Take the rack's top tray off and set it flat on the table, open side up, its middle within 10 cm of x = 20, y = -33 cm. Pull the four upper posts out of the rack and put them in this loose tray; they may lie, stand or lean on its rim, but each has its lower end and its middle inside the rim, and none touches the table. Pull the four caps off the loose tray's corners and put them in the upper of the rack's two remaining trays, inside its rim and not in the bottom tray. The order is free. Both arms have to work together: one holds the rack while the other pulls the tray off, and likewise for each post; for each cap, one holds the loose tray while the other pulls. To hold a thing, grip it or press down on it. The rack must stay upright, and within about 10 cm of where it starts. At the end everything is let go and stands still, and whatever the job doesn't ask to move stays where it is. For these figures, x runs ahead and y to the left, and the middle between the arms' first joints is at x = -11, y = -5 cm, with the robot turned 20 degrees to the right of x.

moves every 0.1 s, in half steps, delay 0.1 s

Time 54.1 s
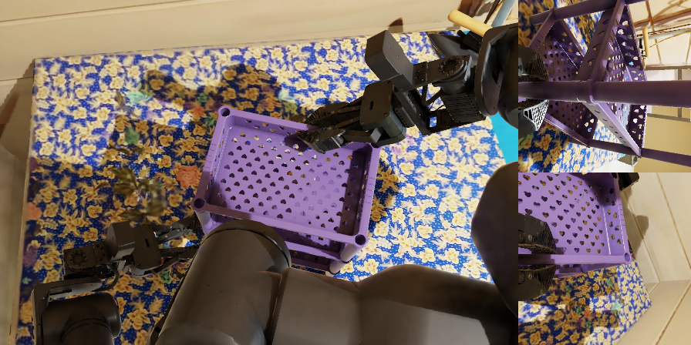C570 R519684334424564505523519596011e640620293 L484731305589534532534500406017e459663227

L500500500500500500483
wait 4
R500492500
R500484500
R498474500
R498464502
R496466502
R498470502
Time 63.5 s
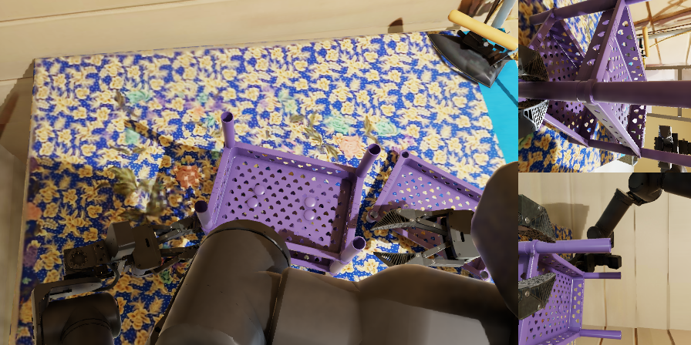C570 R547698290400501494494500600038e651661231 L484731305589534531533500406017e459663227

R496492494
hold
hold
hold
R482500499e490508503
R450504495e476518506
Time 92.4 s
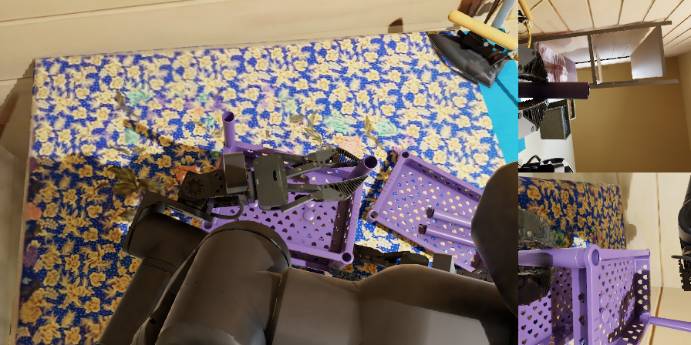C570 R536730290409533525527500596018e633668208 L548675317599495510511515402018e454662232

L508496501
hold
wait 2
L508502501498502500490e500502504
L524510500496504500490e507510514
L548520501492508503490e516520527
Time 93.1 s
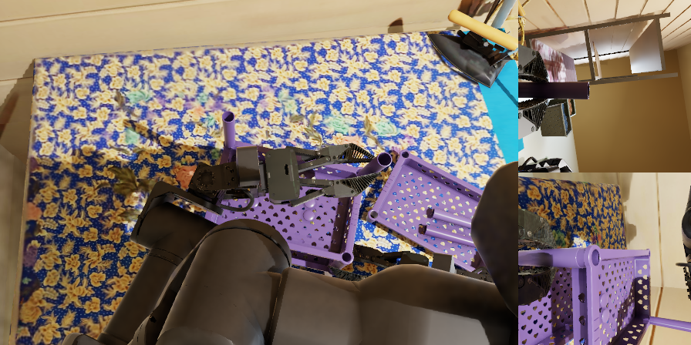C570 R536730290409533525527500596018e633668208 L551676317600495508509515402018e455664236

L574528497488514503490e525528540
L596528493488518503490e534536556
L615534486486522507490e543538567
L629538475487528511490e548536581
L636542463489532515490e554532593
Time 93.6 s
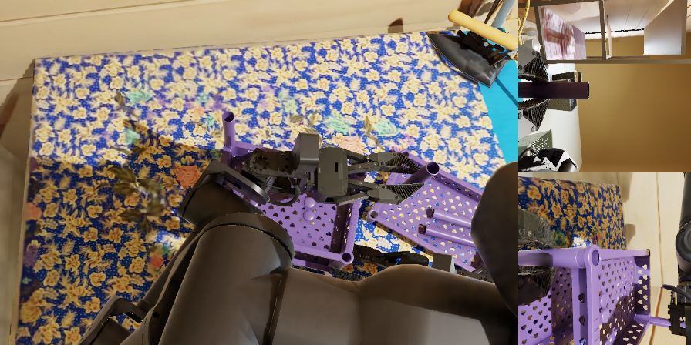C570 R536730290409533525527500596018e633668208 L576686314600502491491502400018e463671250

L635550453494536522490e559526602
L625558445498538530490e562516608
L608568444505536538490e562504612
L585580450511534543490e560492612
L556592462517532547490e560482610
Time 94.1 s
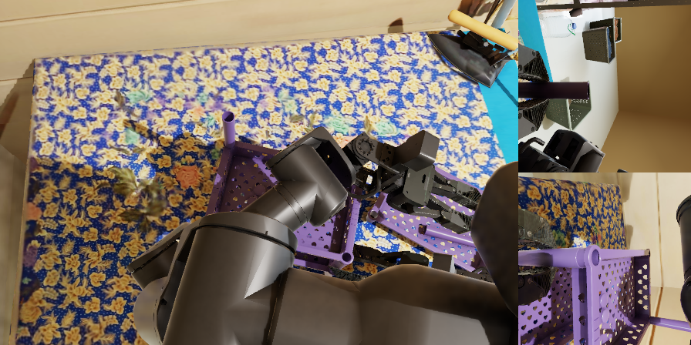C570 R536730290409533525527500596018e633668208 L604706300586532462462492408018e477673275

L527600484523528551490e557472606
L501602510528522552490e553462601
L479594538534518552490e548456593
L460584563535512550490e544454581
L451568578535508544490e537454570
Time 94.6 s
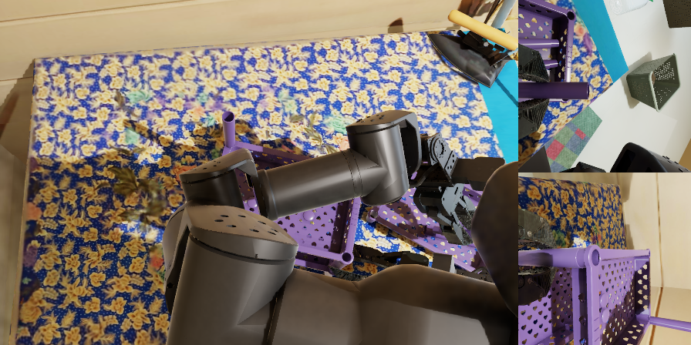C570 R536730290409533525527500596018e633668208 L602732305553576463450493414018e489666299

L448552584535504538490e530456558
L455534579530502530490e525462546
L466520562522502523490e520470533
L481508539513502513490e513482519
L493502515504500506490e505492508
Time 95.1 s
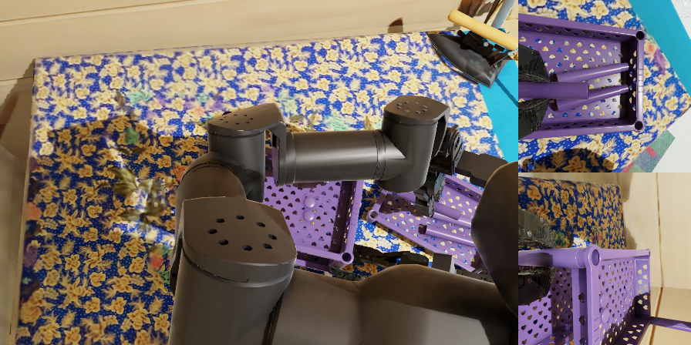C570 R536730290409533525527500596018e633668208 L591741322531593482450500414018e495658309

hold
hold
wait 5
L500522502e504506494
L498564504e513516483
L494578500500502500490e515518481
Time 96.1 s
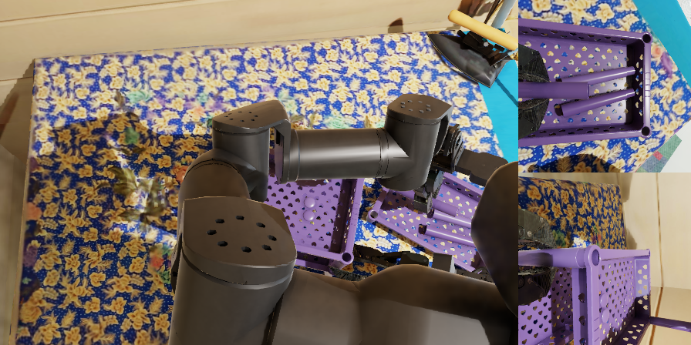C570 R536730290409533525527500596018e633668208 L592746324532593482450501414018e496657310

L490548495e507510487
L496514496
hold
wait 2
L500496498500500500514
L500494500500500500514
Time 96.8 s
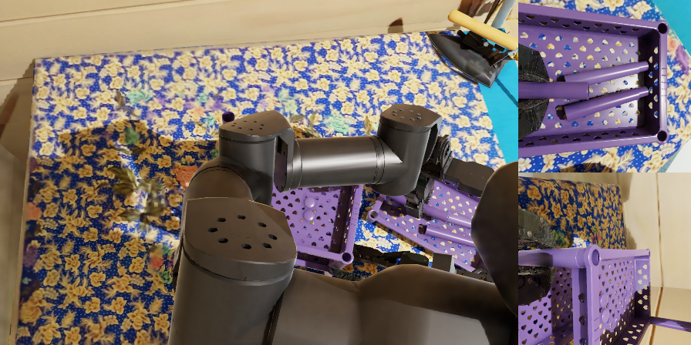C570 R536730290409533525527500596018e633668208 L590752323531593482449500414019e497659308

L500484500500500500512
L498474502500500500505
L500466504
L500466506
L500476504
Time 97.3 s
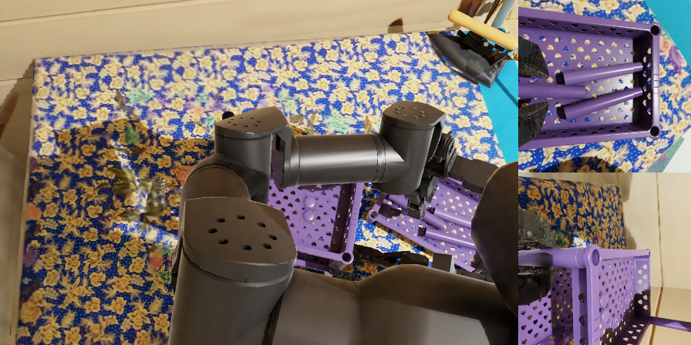C570 R536730290409533525527500596018e633668208 L591747322531593481449500414030e496658309

L500490504
L498498502
hold
hold
L498498502
L498498502
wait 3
L504496498498498498500e500502498
L515494483494498494500e497508492
L527488462489500487500e495516482
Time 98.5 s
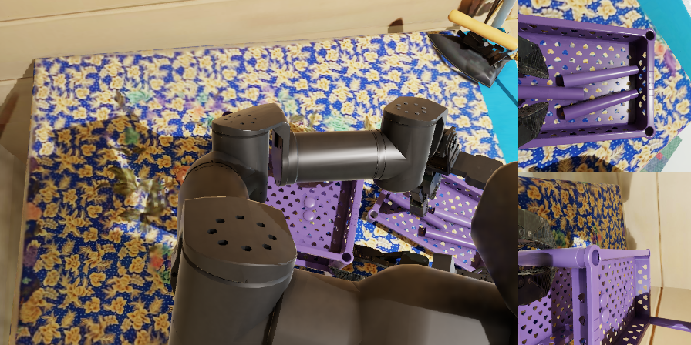C570 R536730290409533525527500596018e633668208 L592745322533593481450500414030e495659308

L544480441483498479500e490524473
L554468432476496472500e485530463
L557456432474494466500e483536455
L558442438471488462500e478538445
L556428446471484458500e476540436
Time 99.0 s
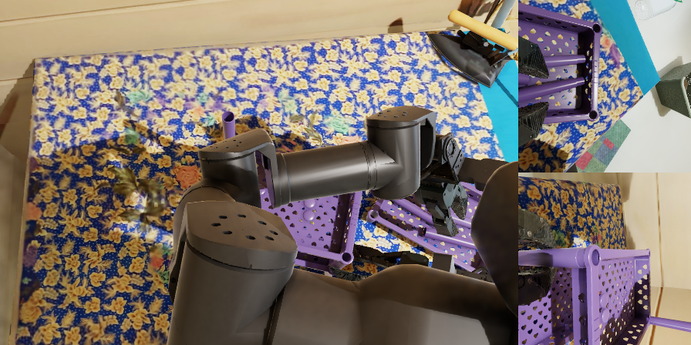C570 R536730290409533525527500596018e633668208 L606734306557575465453495412030e492666299

L548416463471480454500e471540426
L533408484471476452500e468538418
L513406511473470452500e464534410
L489406539477464453500e459528405
L456412561481458455500e455522397
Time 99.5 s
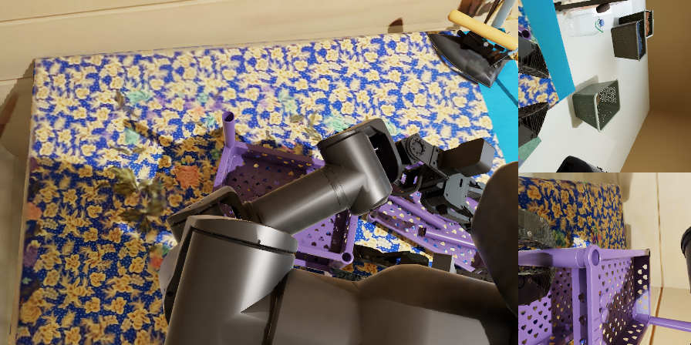C570 R536730290409533525527500596018e633668208 L613708306589533470471492405030e483674279

L425420579485452457500e450514391
L392436590487448463500e448504387
L360448594494446468500e448494387
L334456592498446474500e448482387
L313466581503446482500e448472389
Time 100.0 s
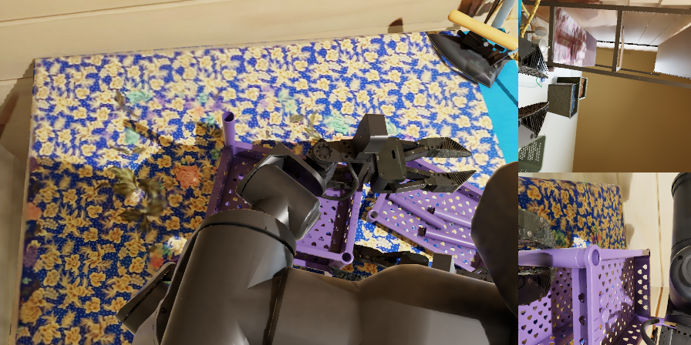C570 R536730290409533525527500596018e633668208 L585688330599498512512489401030e471674252

L298468566507446489500e448462391
L291466546510448495500e449452395
L291460528514454499500e451444403
L302454509516458505500e454438413
L317448498517462509500e458432421
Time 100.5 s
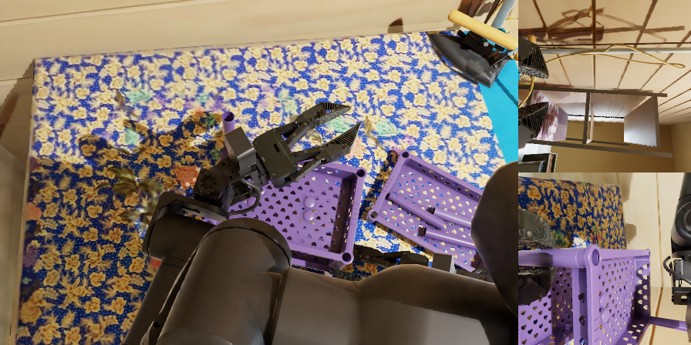C570 R536730290409533525527500596018e633668208 L533675342584488553553499415030e459663228

L339440485517470511500e463432430
L358436480517474513500e468432440
L382436478517478515500e473434450
L406440476515484513500e475440460
L428444477511488511500e480446467
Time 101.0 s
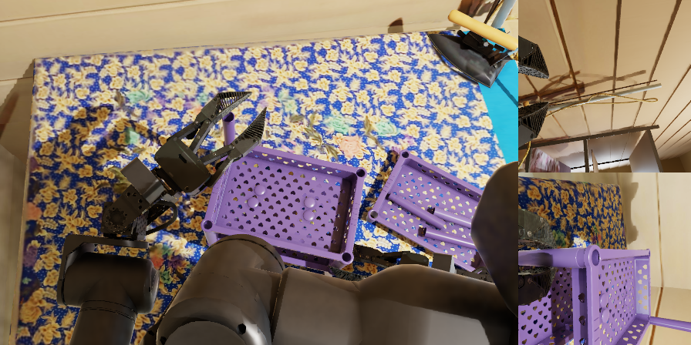C570 R536730290409533525527500596018e633668208 L499658338572485568570518430030e451648214

L447454482509492511500e484456475
L465466486509494507500e489468483
L481482491504496504500e493482490
L494496494e498492496
hold
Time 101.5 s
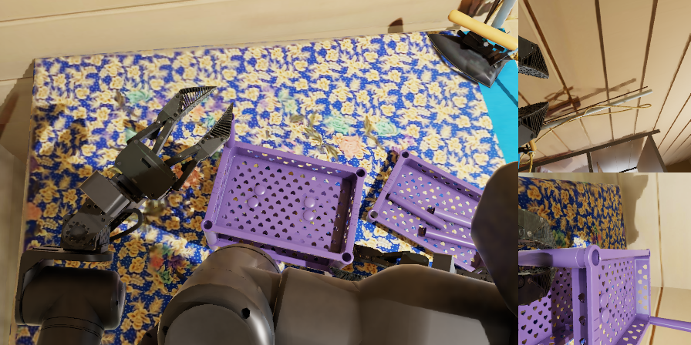C570 R536730290409533525527500596018e633668208 L491650335569485570572525435030e449640210

hold
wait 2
L494510502e498504504
L484538507496500496500e501518514
L475578514489500491500e504534526
L473610518485500487500e506548536
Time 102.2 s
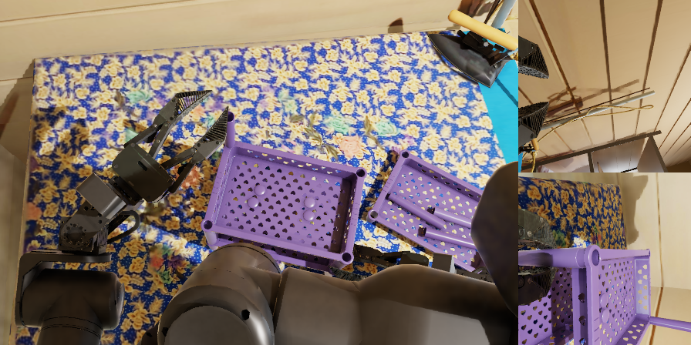C570 R536730290409533525527500596018e633668208 L487658336569485571572521434030e449643212

L479630515481502487500e509554545
L487636513481504489500e512556551
L495632508483504489500e512552553
L502616506483506491500e512544551
L506592504486506495500e509534541
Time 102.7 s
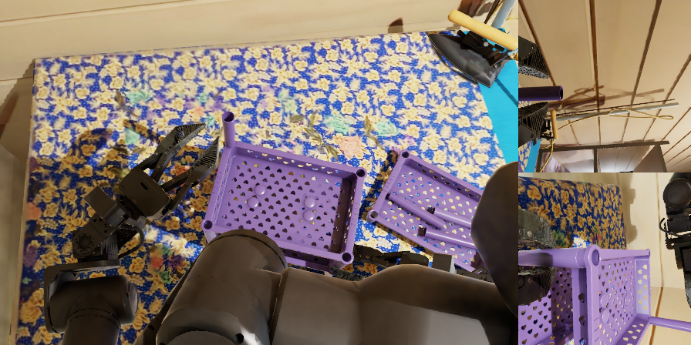C570 R536730290409533525527500596018e633668208 L484690337570490571571503430030e451654222

L504554504494502498500e506520528
L504522502e501508514
L504506502
hold
hold
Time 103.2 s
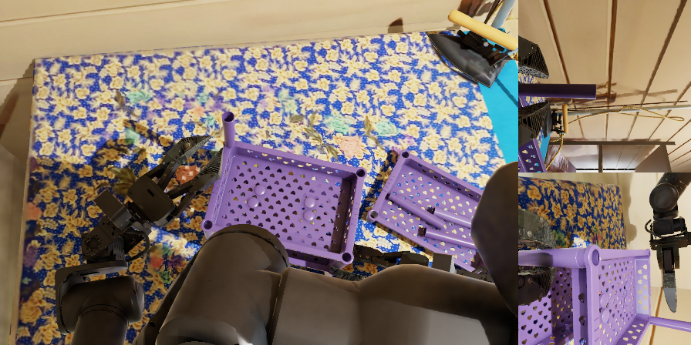C570 R536730290409533525527500596018e633668208 L485697338571491570570500429030e452658227

hold
L515498515e498502506
L543492539e501510516
L553486542e503512518
L532486522e503508512
L510494505
hold
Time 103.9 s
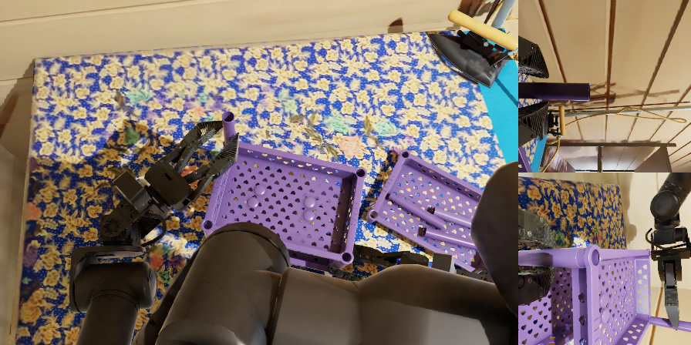C570 R536730290409533525527500596018e633668208 L492696345571491570571500429030e452659229

hold
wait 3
L500500500500502500469
L500500500500502500469
L498502500498500500478
L500502500498500500483
